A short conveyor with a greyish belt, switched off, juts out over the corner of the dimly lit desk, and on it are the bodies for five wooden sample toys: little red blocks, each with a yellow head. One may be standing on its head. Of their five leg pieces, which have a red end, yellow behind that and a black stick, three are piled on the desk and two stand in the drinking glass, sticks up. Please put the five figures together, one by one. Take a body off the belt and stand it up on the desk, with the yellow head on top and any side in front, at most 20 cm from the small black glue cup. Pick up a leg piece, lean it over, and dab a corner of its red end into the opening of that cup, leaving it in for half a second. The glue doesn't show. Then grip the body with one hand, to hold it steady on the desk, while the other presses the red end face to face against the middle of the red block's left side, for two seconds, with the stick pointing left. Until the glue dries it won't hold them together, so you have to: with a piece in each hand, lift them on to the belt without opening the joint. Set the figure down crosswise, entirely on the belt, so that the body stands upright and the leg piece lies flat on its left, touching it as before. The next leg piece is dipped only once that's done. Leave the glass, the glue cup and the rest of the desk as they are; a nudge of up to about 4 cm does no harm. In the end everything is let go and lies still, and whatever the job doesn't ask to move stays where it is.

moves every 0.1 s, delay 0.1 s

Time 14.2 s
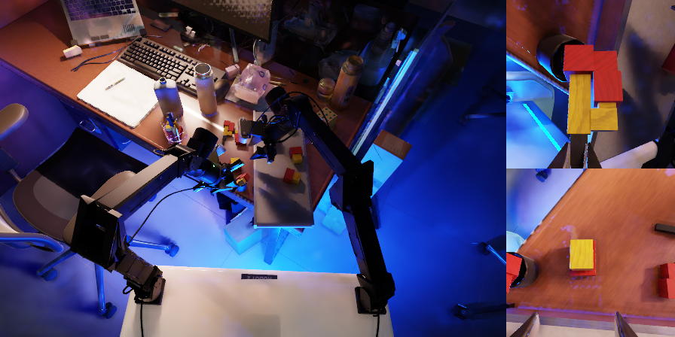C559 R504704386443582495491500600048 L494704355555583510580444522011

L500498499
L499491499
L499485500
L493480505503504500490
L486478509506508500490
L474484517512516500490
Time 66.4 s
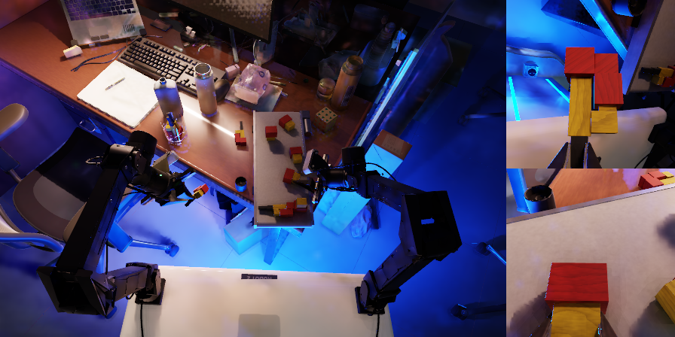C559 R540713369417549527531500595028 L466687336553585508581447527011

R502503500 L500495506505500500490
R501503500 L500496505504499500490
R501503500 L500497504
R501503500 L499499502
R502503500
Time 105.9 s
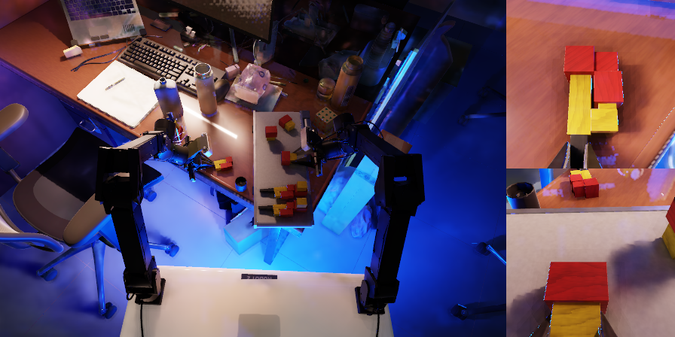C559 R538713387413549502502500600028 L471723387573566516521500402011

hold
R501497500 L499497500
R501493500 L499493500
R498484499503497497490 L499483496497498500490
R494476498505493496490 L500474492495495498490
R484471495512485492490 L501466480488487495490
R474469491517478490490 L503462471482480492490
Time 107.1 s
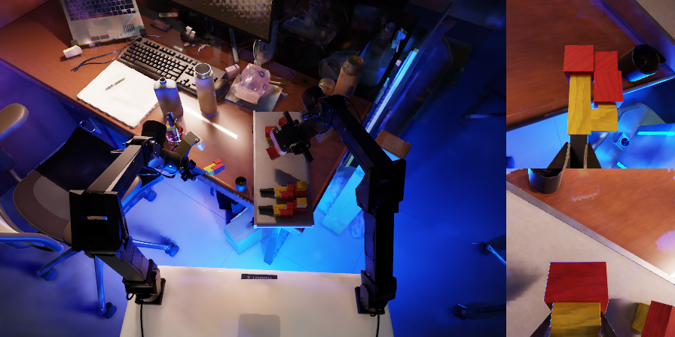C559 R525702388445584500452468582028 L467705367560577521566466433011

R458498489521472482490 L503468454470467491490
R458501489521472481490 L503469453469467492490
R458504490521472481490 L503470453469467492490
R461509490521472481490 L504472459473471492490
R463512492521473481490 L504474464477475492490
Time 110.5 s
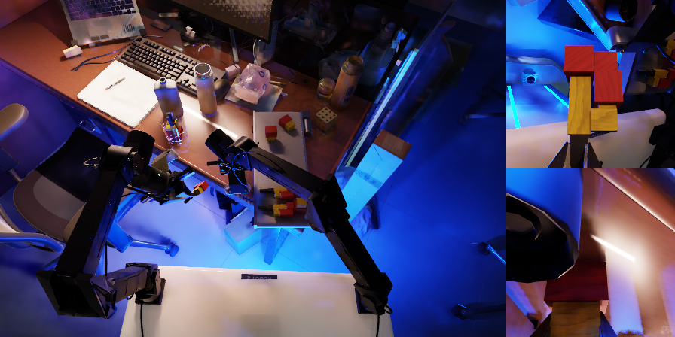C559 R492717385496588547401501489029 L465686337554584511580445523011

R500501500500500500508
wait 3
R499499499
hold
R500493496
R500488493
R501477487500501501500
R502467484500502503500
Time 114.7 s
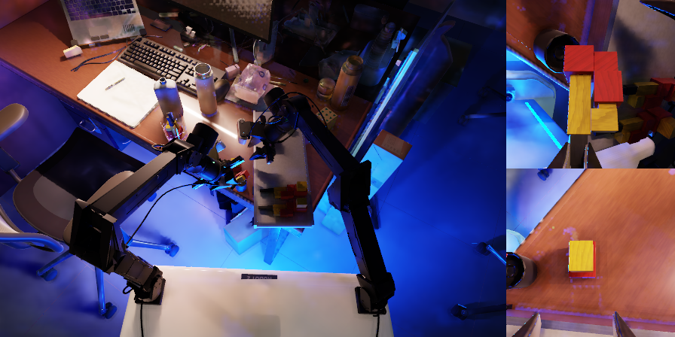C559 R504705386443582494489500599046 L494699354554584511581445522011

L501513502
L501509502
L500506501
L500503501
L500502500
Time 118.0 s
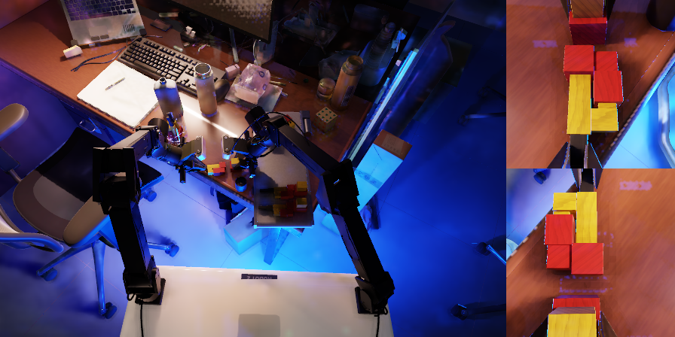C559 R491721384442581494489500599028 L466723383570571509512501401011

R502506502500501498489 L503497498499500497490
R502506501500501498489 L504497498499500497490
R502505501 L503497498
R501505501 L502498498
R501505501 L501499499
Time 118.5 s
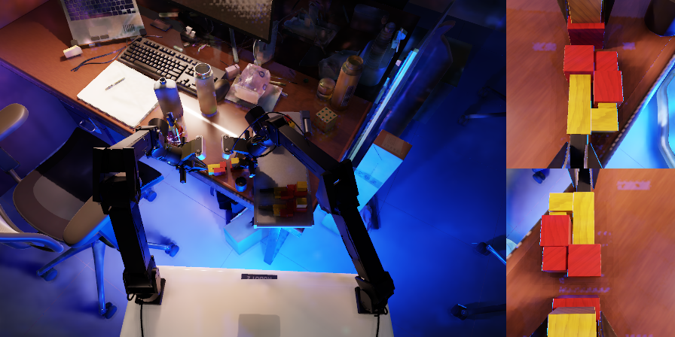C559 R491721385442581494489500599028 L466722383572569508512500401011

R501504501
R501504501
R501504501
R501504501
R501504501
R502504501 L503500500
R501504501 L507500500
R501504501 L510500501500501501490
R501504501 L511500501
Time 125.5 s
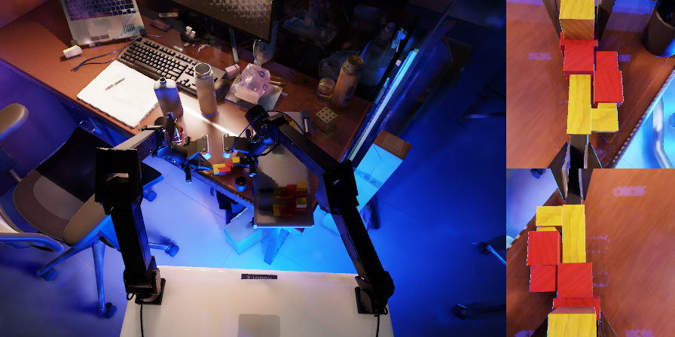C559 R492721385444583495491500600028 L471721382572569507512497401011

R497498498
R498498498
R498498498
R498498498
R499498499
R499498499
R499498499
R499498498
R499498499
R499498499
R499498499
R499498500
R499498500
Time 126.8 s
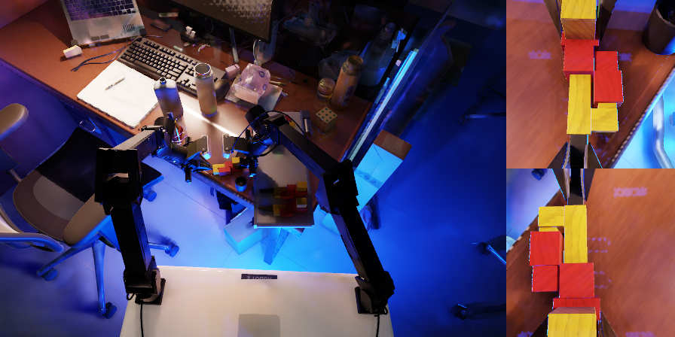C559 R492721385444582494490500600028 L471721382571570507512498401011

hold
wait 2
R500498499 L501499499
R500497499 L501498498
R501493498500500500490 L502493497498500500490
R502491498 L503490496
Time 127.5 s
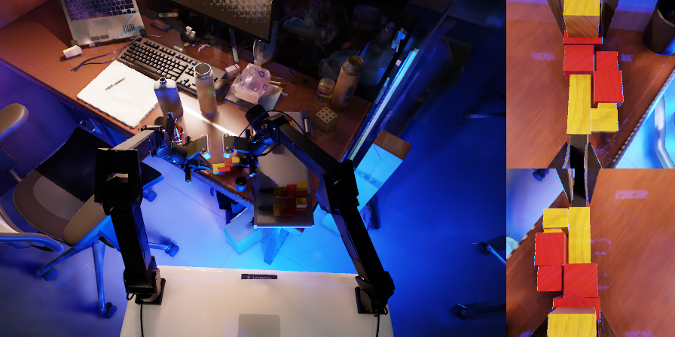C559 R492720385443582494490501600028 L470721382571570508513498401011

R505485498 L505484496
R507481498 L507481497
R511479498 L512479498
R515479498 L516478498
R520480496500501500490 L521479497
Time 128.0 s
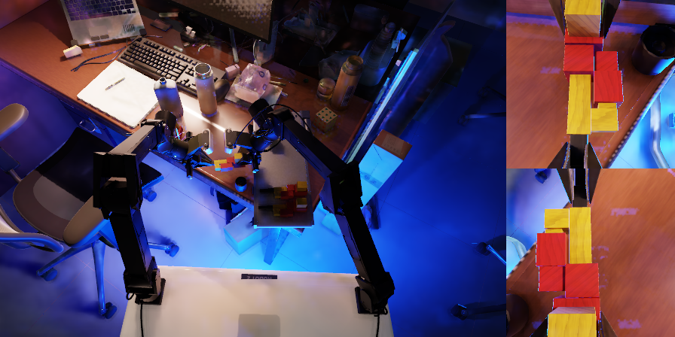C559 R495712384443582494491501600028 L473713382571570507512497401011

R523481495 L525480496
R526485494501501501490 L528484496499500500490
R527488494 L530486496
R529491494 L532489497501500500490
R529493494 L532490497501500499490
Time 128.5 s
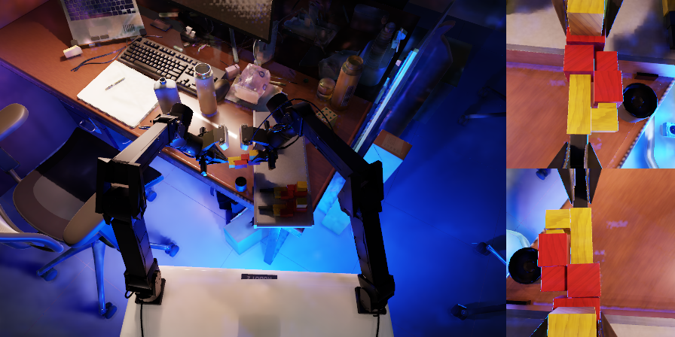C559 R507704381443582496493500600028 L486705379571571506511497401011

R530496493500500501490 L533493496501501499490
R530498492 L533495496
R530500492 L534497496
R530501493501500501490 L534498496501500499490
R530504493 L534501496501501499490
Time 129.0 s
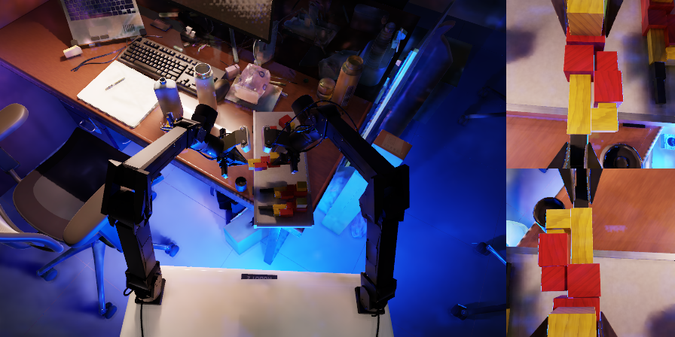C559 R523702377443582497494499600028 L501703376571570505509497400011

R530506493500501501490 L534503496
R528511494 L533507497501502499490
R527513495500501500490 L531509497502502499490
R521514497500501501490 L526511497502502498490
R517515497500502501490 L522512497501502498490
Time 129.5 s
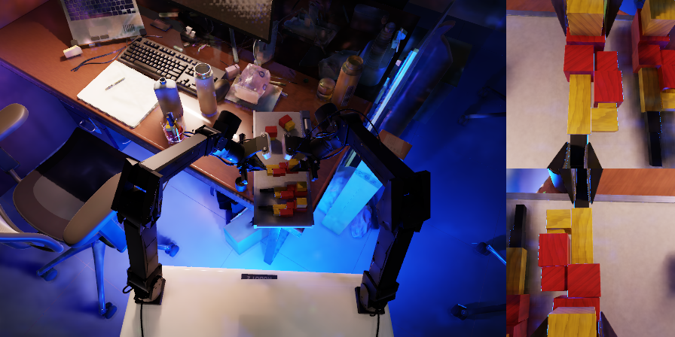C559 R537705374443582499496499600028 L515706373571571504507499400011

R511515498 L515512498
R507514499499501500490 L511511498500503499490
R503511500 L507509498
R502510499 L505508498
R501509498 L504506497
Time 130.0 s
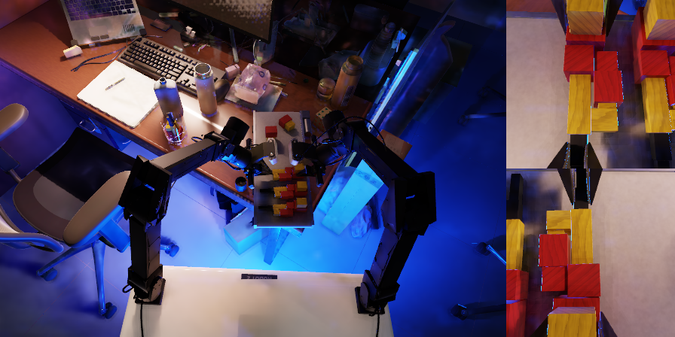C559 R541710373443582500498499600028 L519711372571570503505498400011

R501508498 L504504497
R501505499 L503502498
R502504500 L504501498
R502504500 L504501498
R502504500 L504501498
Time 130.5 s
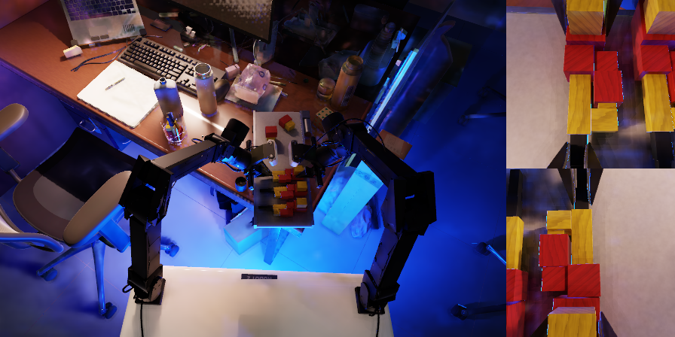C559 R541711372442582500498499600028 L519712372571571502505498400011

R502504499 L504500498
R501503499 L503500498
R501502500 L503500498
L502499499
L502499499
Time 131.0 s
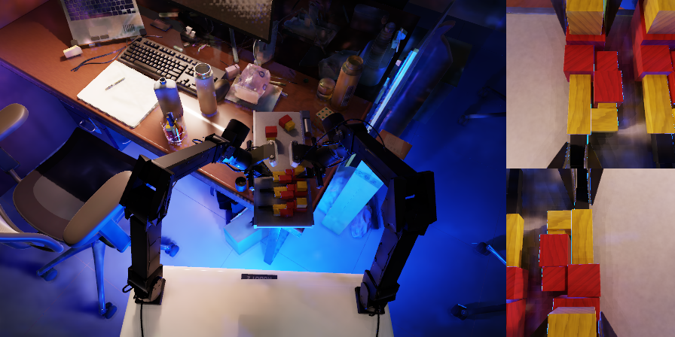C559 R541711372443582500498499600028 L520713372571570502505499400011

L502499498
L502498498
L502498499
L501498499
L501498498
L501498499
L501498499
L501498499
L501498499
L501499499
L501498499
R501500500 L500499499
R502501500 L499499500
R503501500500501499514 L497499500499500500514
R505501500500501499511 L495500502499499500511
R507501499500501498507 L492502505500498502507
R513504499499501495500 L484508511502494507500
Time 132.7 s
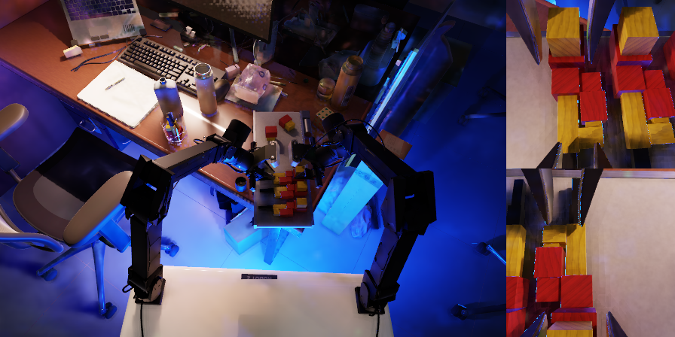C559 R539711372439579499497499600038 L523710369576565496498496400021

R517498499499501494500 L478504512502494508500
R520492499499502494500 L473500511502493508500
R525483500499504495500 L463493512505495510500
R529476500500505495500 L455489513507498512500
R520476505503514498506 L443493519515503520500
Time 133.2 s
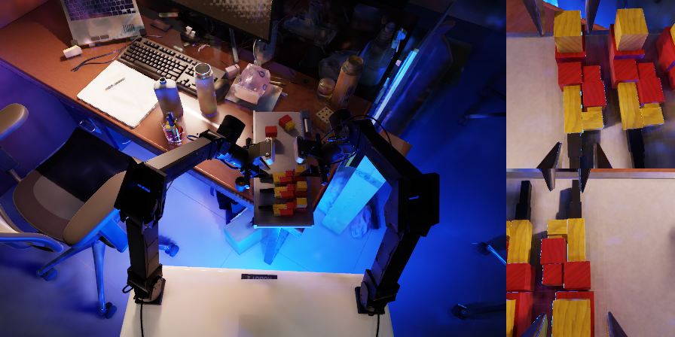C559 R543705373438579500499499600038 L517705370575566497497499400021

R510481509504523501506 L436498523522508526500
R494489519506534506511 L429505526528512532506
R485494528508541508508 L425507528530514535506
R479497537510546509512 L423506529531516537506
R479498543511549509509 L423503529532516538500
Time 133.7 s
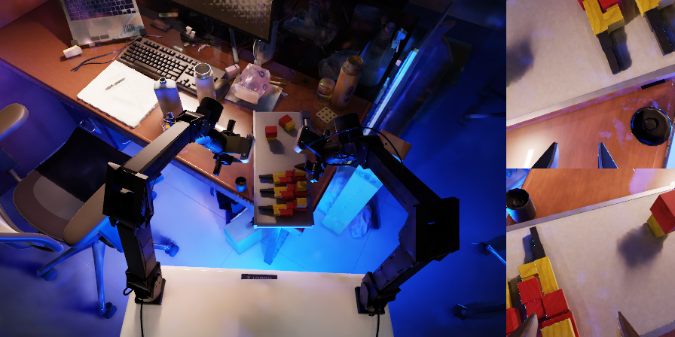C559 R538697378435569532537492592052 L495700380556582512471533410027

R481500545512551511506 L422501528532516538500
R483501545512552512500 L422500528532516537500
R488506542512552512500 L421499529532515537500
R492509538512552513500 L422497530532515537500
R501509530511546511500 L422495530532515536500
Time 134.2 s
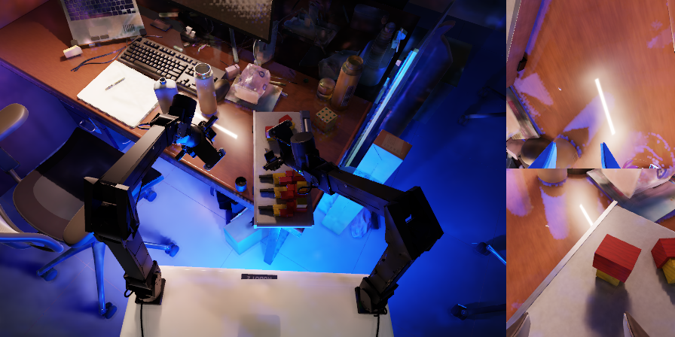C559 R522701393462550577587493548059 L470697392531584544428551452029

R507504525511540509500 L422494529532514536500
R514497518509528505500 L424492527531512535500
R517495511506518502500 L428491525529512533500
R519494508504513500500 L442493519522507527500
R518495507503510499500 L454495513516502521500
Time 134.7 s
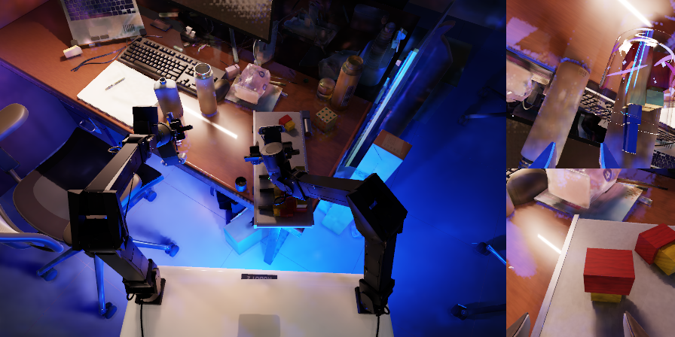C559 R518705399486540591599501515059 L445693404521563575405530502029

R517496506502509498500 L469500506507497513500
R516496505502509497500 L474504502501493508500
R517497505502509497500 L476507500498491506500
R515498504501508497500 L476508500498490505500
R510499503501505498500 L475507500498489505500
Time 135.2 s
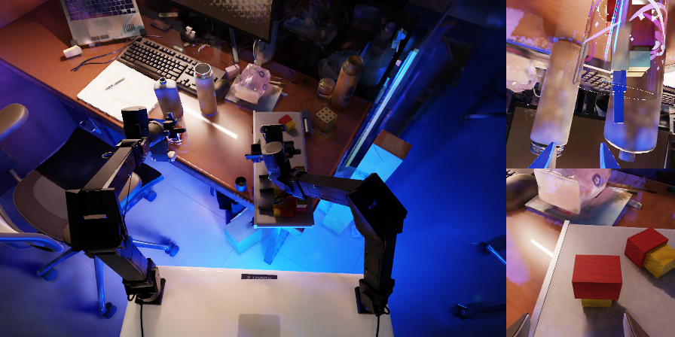C559 R520704400491539592599500510059 L442690407523555580403520514029

R505499501501503499500 L475507500498489505500
R503499501 L479507499498491504500
L486505499498493503500
L491503500499495502500
L495502500499497501500
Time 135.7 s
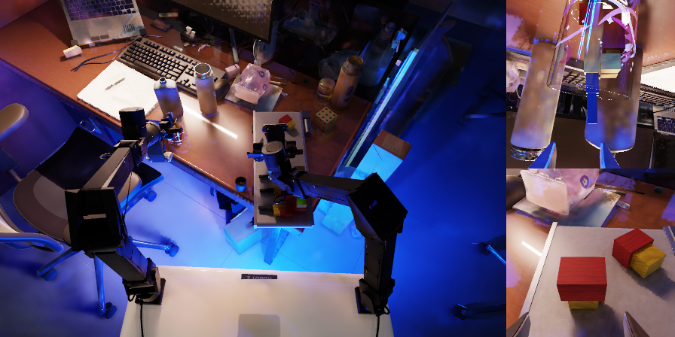C559 R522704400494538592600499507059 L437692407515557581402516507029

L498501500
hold
hold
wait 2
R500502504 L500502504504500500500
R499504508 L500505507507500500500
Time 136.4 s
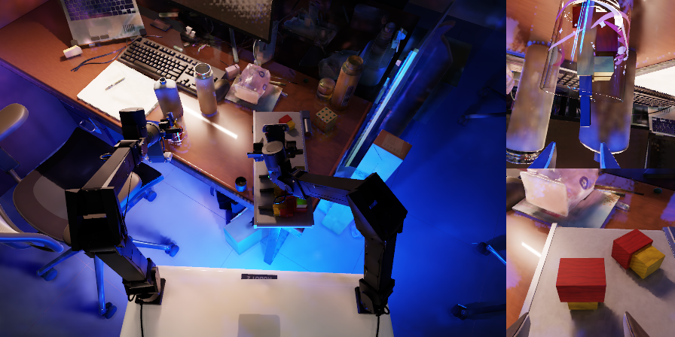C559 R522704401495538592600499506059 L436693407513557581401516505029

R498506515 L500509514511500499500
R496506520 L501509520514500499500
R496506521 L503507521512500499500
R495505520 L504503520508501499500
R495502514 L503500515505501500500
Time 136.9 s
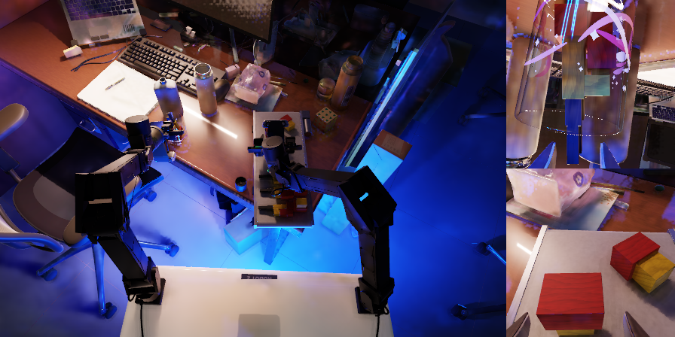C559 R523708408496538592600499505059 L436699414513546588402517506029

R496501509 L502498511503500500500
R496499504500498501467 L502496506502500500471
R497498502500499501467 L502496503502500500471
R497497501500499501480 L500497502502500500486
R498498500500499501489 L500498501501500501493
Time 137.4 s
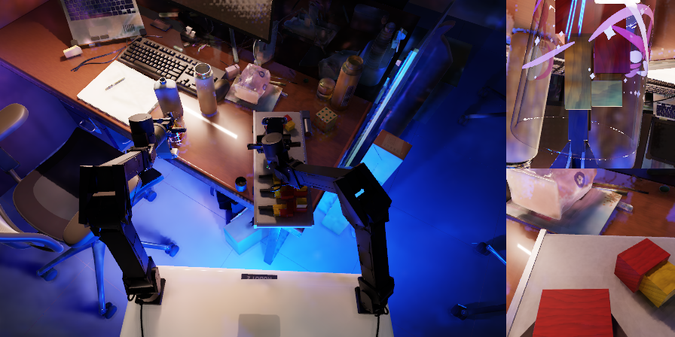C559 R522710411495538592600499506038 L437699417514544589402517507008

R498498500500499500489 L500497501501500501493
R498498500500499500489 L500498501501500501493
R498498500 L500498501
R499498500 L500498501
L500498501
L500498501
hold
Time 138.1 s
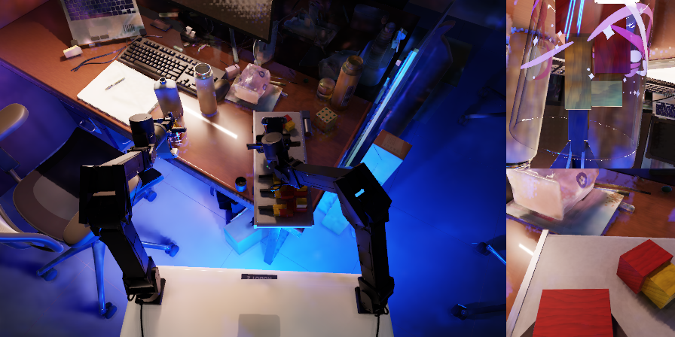C559 R522709412494539592600499506038 L437699417513543589402517507008

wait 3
R500495500 L500495500
R500490500 L500491500
R500485499496496498490 L500482499
R500483497492492496490 L501473498
R501490492484484491490 L501466498
R502499488477477487490 L501463497
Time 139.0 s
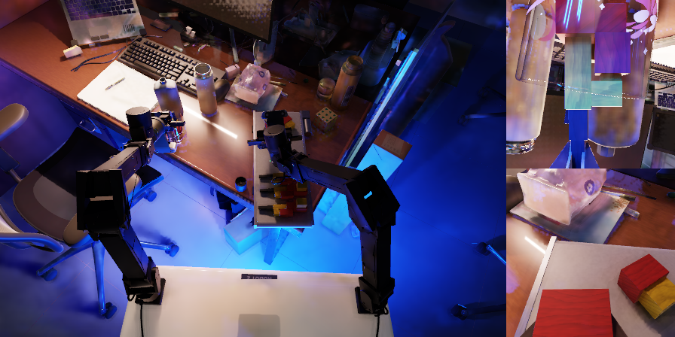C559 R522703411489545589599497514038 L437690418513541590402516507008

R503507484472473484490 L501466495497500498493
R504510481470471483490 L501469494496499496493
R504512479470470483490 L503482490491496487493
R505517477469470482490 L504492486487492478493
R505520477473475484490 L507505481482488469493
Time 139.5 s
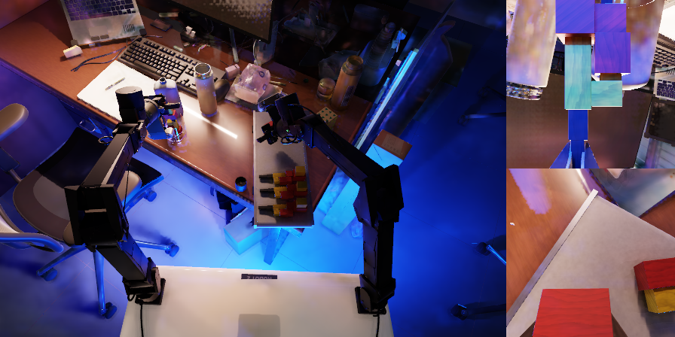C559 R522700407471579554583492556038 L437673417514543589403525503008

R505521478477480487490 L510511479479486464493
R504523484485487492490 L512514478478484462493
R504524489491493496490 L512514478477482462493
R502518495496497499490 L512513477477480462493
R500514497 L512513477477479463493
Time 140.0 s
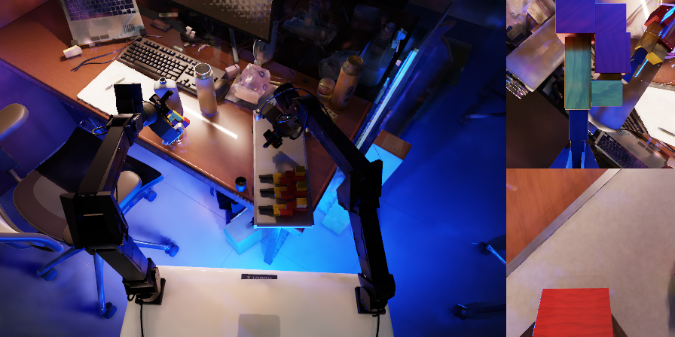C559 R524708401474593526567498574038 L439676410519561577431564466008

R499508499 L513514477475477464493
R499503499 L513513477475476466493
R499502499 L513515476474475467493
R499502499 L513516476473474468493
R499502498 L513515476473473469493
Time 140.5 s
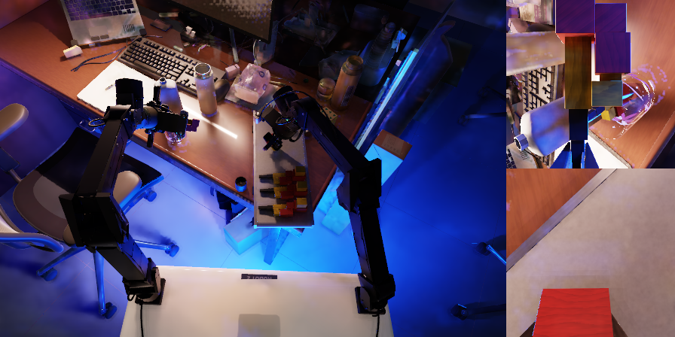C559 R524710401474593525566498575038 L443680401525574562487566426008

R499502498 L513514476472472470493
R500502499 L513513476472471472493
R500502499 L513512475471470473493
R500502499 L513512475471469475493
R500502499 L513512475470469476493
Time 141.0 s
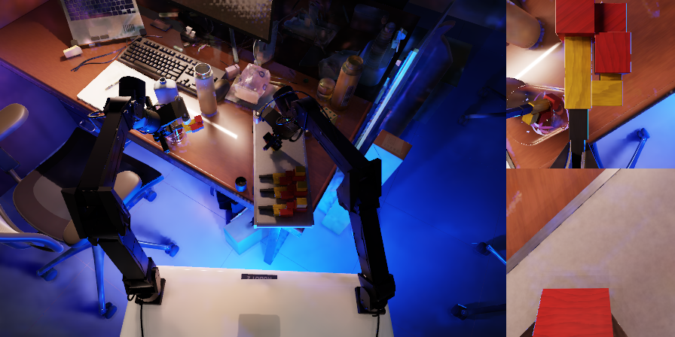C559 R523710401473593525566499575038 L446685392532584544545527415008

L514511475470468478493
L514511474469468479493
L514510474469467481493
L513510475468467483493
L513509475468466485493
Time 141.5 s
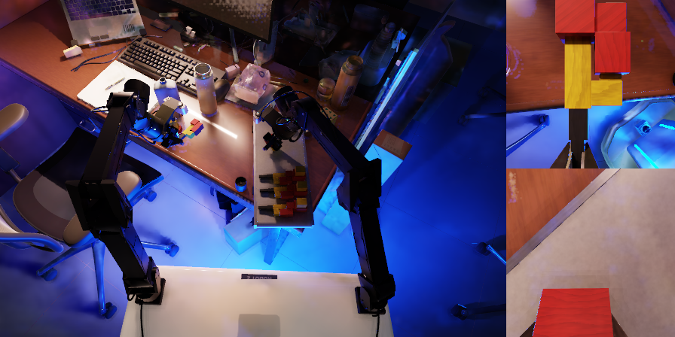C559 R523710401473593525566499575038 L451689383538589524583478449008

L513509474467466486493
L513508474467466487493
L512507475466466488493
L512507475467467491493
L512506476468468492493
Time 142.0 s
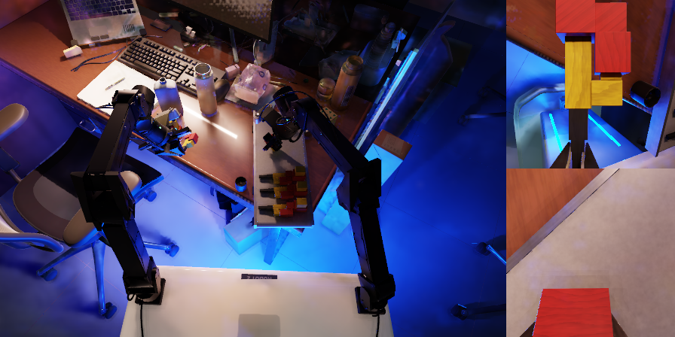C559 R523710401473593524566500575038 L455693374544590505589456513008

L510504479474476494493
L508504482480483495493
L506502487487491496493
L505500490492496497493
L504500491494498498493
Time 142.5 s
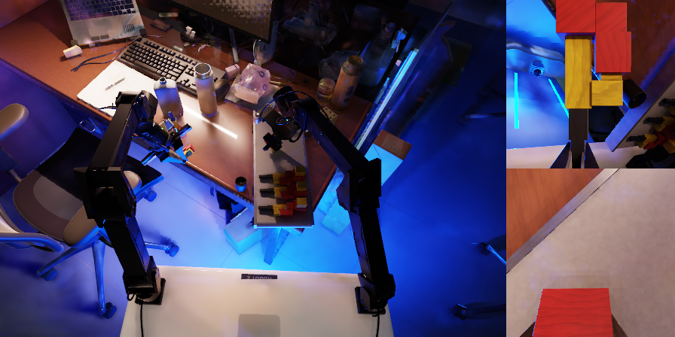C559 R523710401473593524566500575038 L457694370548588495578460548008

L504499492495499498493
L503499492496499498493
L503499492496499498493
L503500493497500498493
L502499496
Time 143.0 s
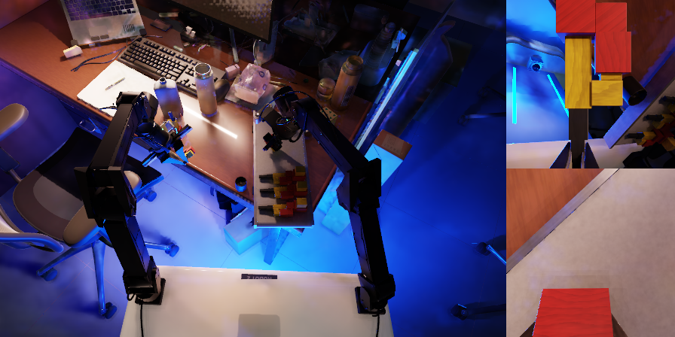C559 R523710401473593524566500575038 L458694369549587493577461550008

L501499498
hold
hold
hold
R500500500500500500514
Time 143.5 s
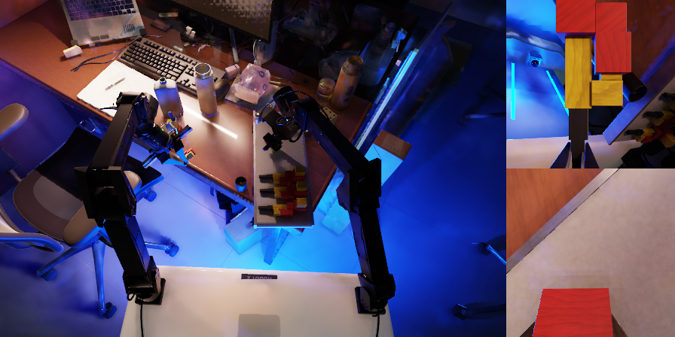C559 R523710401473593524566500575038 L458694368549587492577461551008

R500500500500500500512
R500500500500500500508
hold
hold
hold
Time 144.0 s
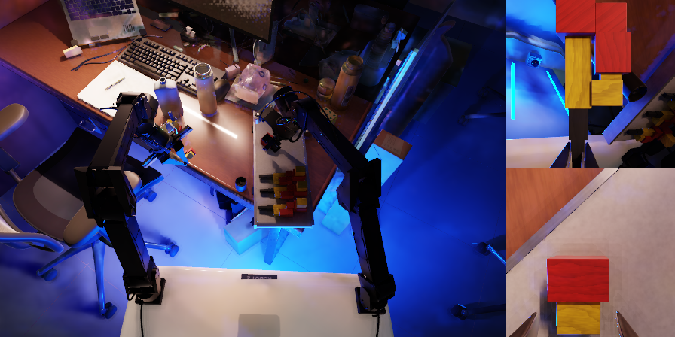C559 R523710401473593524566500575049 L458694368550587492577461551008

R501499500
R501498500
R503492498
R504486497
R508473494501499501500
R511463492501497501500
R516463487502488504492
R520470482503479506492
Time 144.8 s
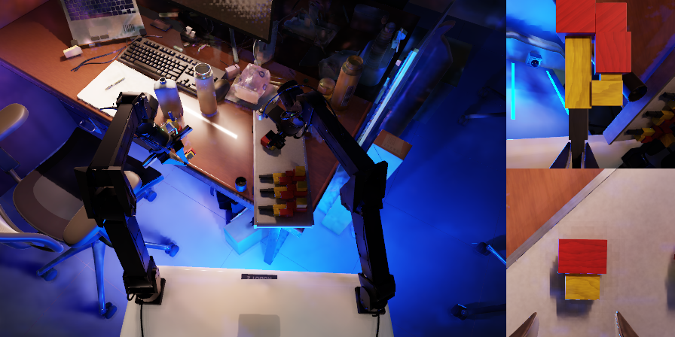C559 R526702398471593523563500577047 L458694368550587492577461550008

R528482474504469509483
R533489469505463511487
R537500465505464511481
R539508462506467511486
R533520465505474509489
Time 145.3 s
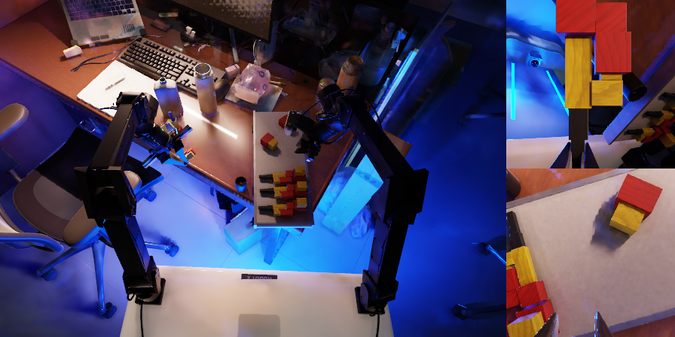C559 R542698383451587507522504597021 L458694368550587492577461550008

R527527471505480507495
R514529483504487505500
R505526491503493504500
R496518498503496503500
R494512500502498502500
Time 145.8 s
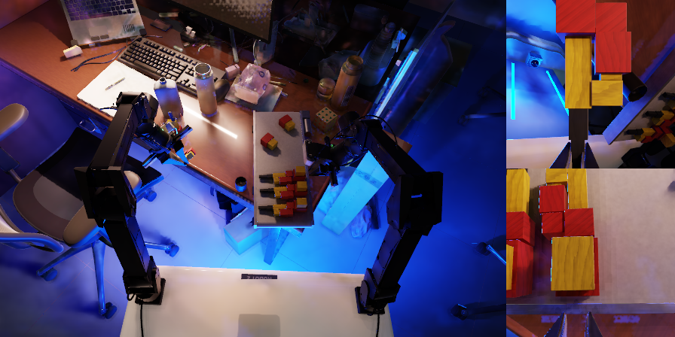C559 R551711372444583498499502600013 L458694368550587492577461550008

R492506501
R492504500
R494501500
R496500499
R497500499
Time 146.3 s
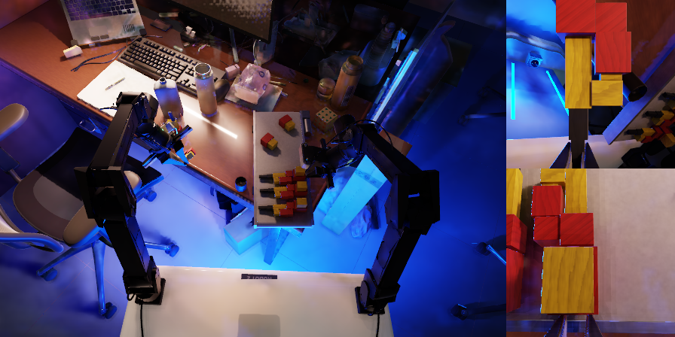C559 R549714372443582499497499600013 L458694368550587492577461550008

R498500499
R498500499
R498500498
R498500498
R498500499
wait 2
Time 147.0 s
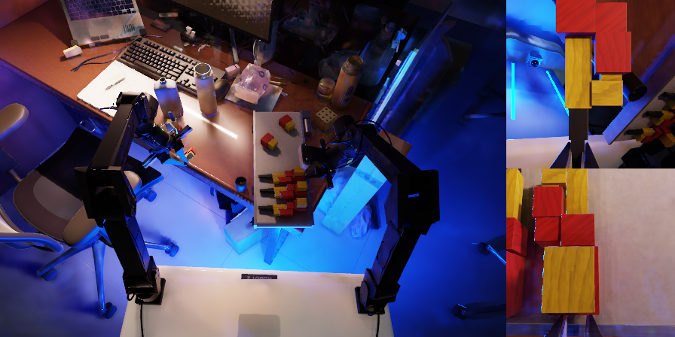C559 R548714372443582498497500600013 L458694368550587492577461550008

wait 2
R502497500
R504494500
R507483500500503501500
R510474499501506502500
R505462498503516506511
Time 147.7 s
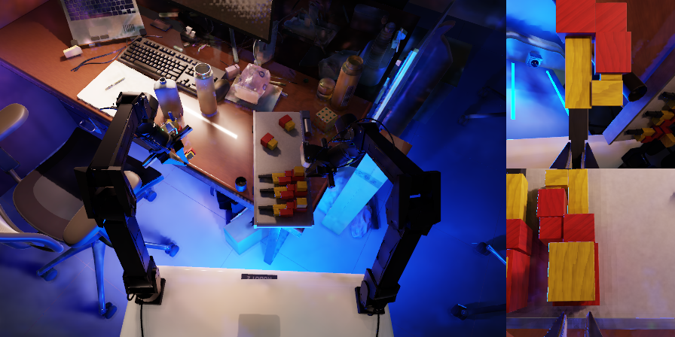C559 R550711372442581499499501600013 L458694368550587492577461550008

R500457497504525510511
R487463508505533513518
R478471520505537515513
R469489535504535514520
R467502547504532512514
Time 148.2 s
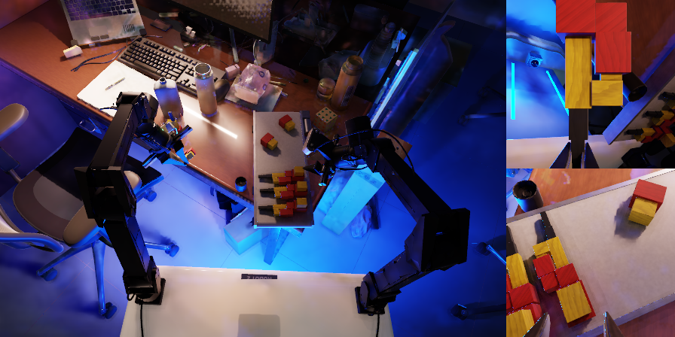C559 R544696373435570530540498591038 L458694368550587492577461550008

R470518550504524508509
R474526548504518505500
R484521538504512503500
R490512528504508502500
R497500519505505501500
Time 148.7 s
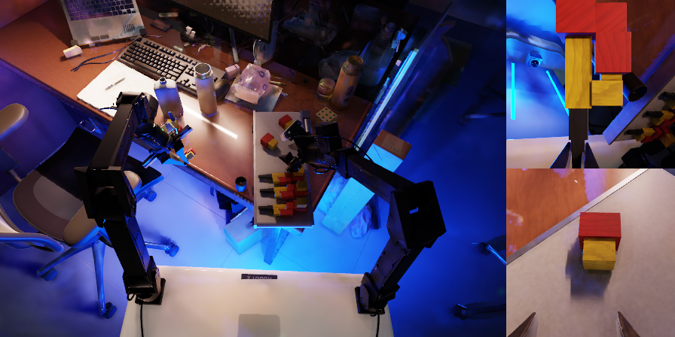C559 R531707390439563548564502577050 L458694368550587492577461550008

R500496511504503500500
R502495507503502499500
R502495507503502499500
R503496506503502499500
R503498505502502499500
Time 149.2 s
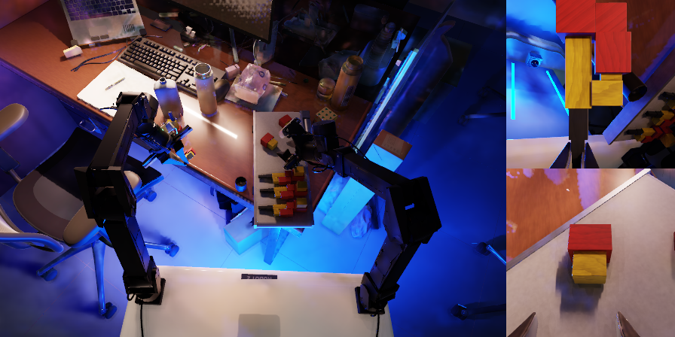C559 R530707393440562550565502576050 L458694368550587492577461550008

R502497505
R501497504
R501498502
hold
hold
